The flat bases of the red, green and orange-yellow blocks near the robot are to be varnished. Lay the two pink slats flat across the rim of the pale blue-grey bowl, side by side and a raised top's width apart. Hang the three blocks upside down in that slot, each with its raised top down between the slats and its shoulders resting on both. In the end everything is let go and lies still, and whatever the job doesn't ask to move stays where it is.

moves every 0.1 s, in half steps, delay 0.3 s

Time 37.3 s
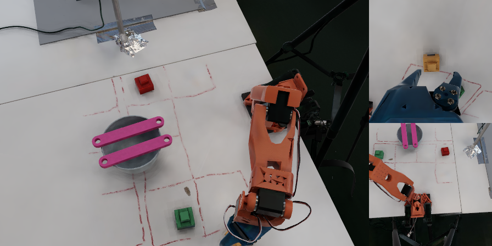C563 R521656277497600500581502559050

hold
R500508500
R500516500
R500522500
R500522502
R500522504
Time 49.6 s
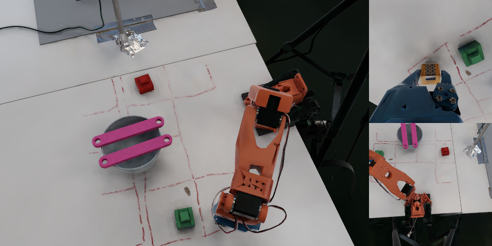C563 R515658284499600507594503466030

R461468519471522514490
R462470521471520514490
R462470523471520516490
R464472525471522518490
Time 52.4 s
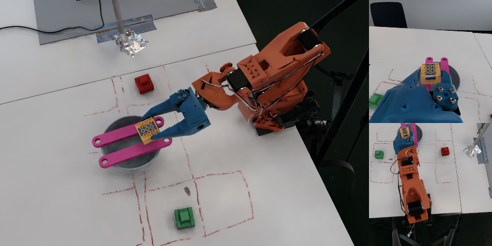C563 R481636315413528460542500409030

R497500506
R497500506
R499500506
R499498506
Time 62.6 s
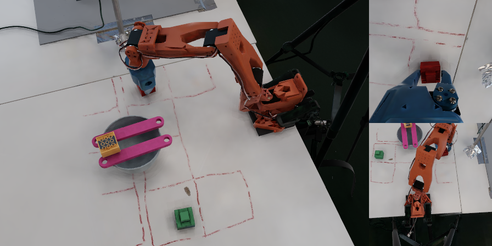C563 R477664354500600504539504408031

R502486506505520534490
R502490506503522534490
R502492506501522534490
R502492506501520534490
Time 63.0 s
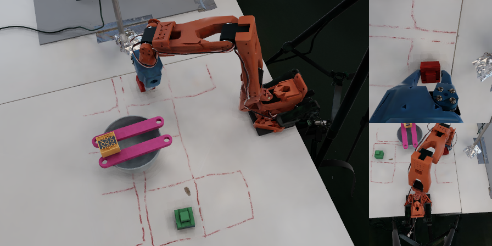C563 R477660355479597508530515406031

R503494508501520532490
R503494508499522534490
R504494506497522534490
R504494506497520534490
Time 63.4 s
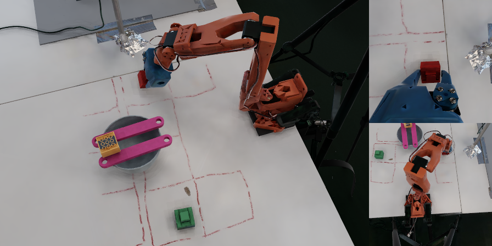C563 R477660356458590514513521403031

R505496508497518534490
R503494508497518534490
R505494508495518535490
R505494508495518537490
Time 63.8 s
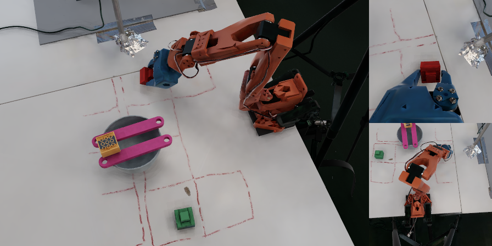C563 R478659358439577519494520402031

R507494507495516537490
R509494507495516535490
R511496509493516533490
R513504511495516533490
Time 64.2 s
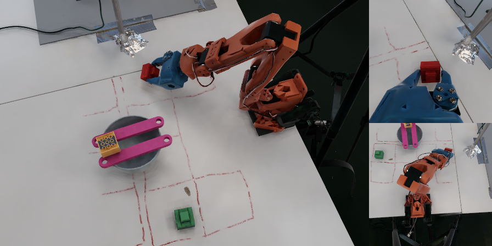C563 R479658359424559526478513403031

R515510513496514528490
R513512507497508512490
R506510501499504508490
R502510502501502512490
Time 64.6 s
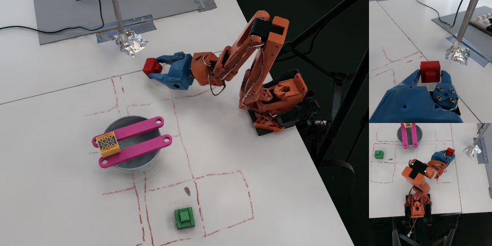C563 R481657362414539533466504406030

R502516502501502510490
R500510502501502510490
R498508502499502510490
R496506502499502510490
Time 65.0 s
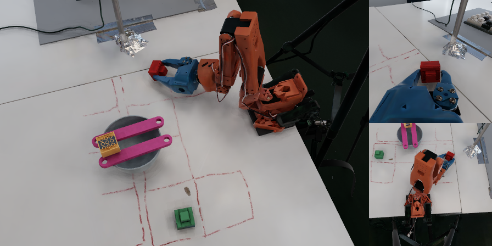C563 R482660362413534534465503406030

R498504502
hold
hold
hold
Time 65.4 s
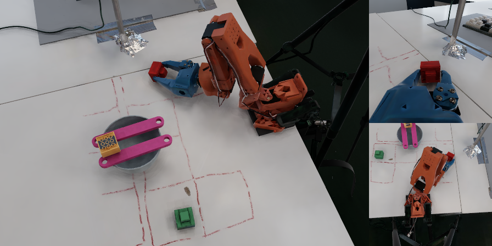C563 R482661362411529535464502407030

R498500500498500502517
R498500500500500502517
R500502500500500500514
hold
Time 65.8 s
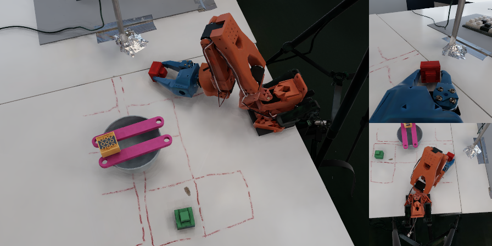C563 R482661362411529535464502407031

hold
hold
hold
R498498500498500496500
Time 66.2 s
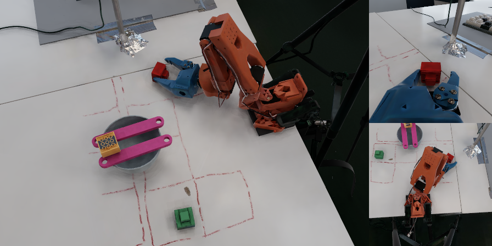C563 R482662362411529535464502407046

R498500500495500490500
R498498496492498481500
R497500490490496471500
R497498490487496469500
R500498494487498467500
R498494496487498467500
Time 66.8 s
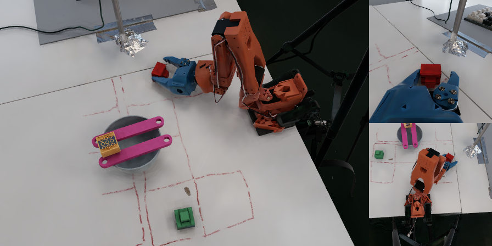C563 R481662362416542534464502407046

R494492497489498469500
R496494494489498469500
R498496494489498467500
R498496494489496467500
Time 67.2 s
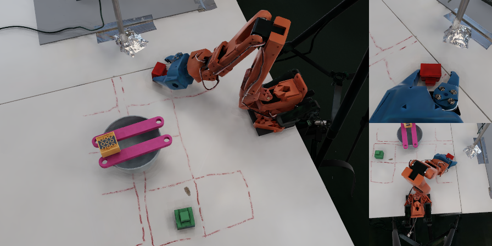C563 R482663362431567528463502407046

R500496494489496465500
R501500494487496463500
R500500494487496463500
R499500492487496463500
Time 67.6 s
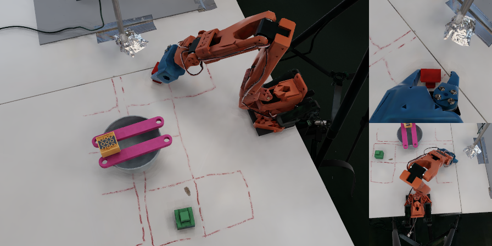C563 R482662362450584522463503407046

R501498492487496465500
R501498492489494465500
R501498492487494463500
R503498492487496463500
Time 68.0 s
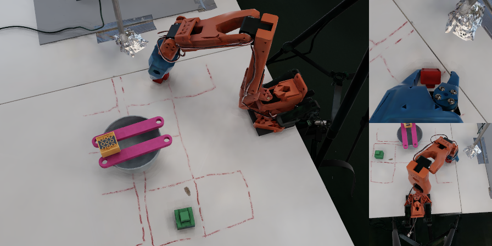C563 R482662362475596513464503407046

R501498492487496465500
R501498492489496469500
R501498492490494473500
R501496492492494477500
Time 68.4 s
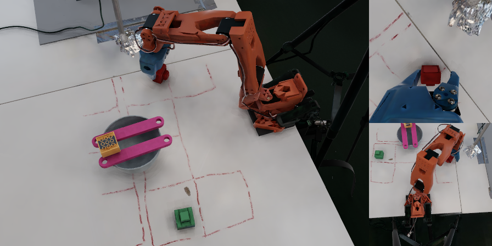C563 R483662362501600504464504407046

R501496492492496481500
R501496492497496490500
R501498494
R500496494
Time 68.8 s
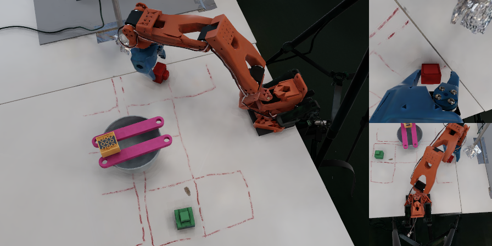C563 R483662362517598498465504407046

R503496492
R501496492
R501496492
R502498496
hold
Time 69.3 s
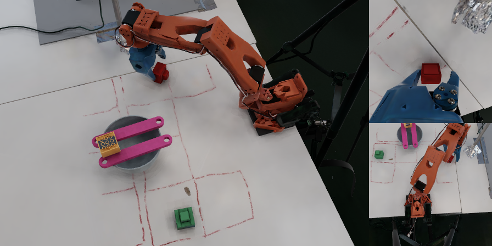C563 R483663362518598498465504406046

hold
hold
R500500498500500500460
R500500500500500500460
